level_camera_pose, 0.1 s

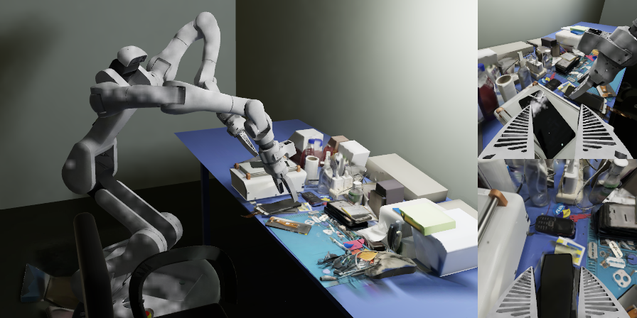R 191 783 1745, 36 91 20, 51 -1 -86, 82. L 88 654 1899, 66 65 -38, -50 0 -87, 85. Camera 841, 0 34 94, 100 0 0
R548696686536591520551499414082 L522663725566565462450500413085

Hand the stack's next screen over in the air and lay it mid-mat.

R547697686535591520551500414082 L522663725566565462450500413086
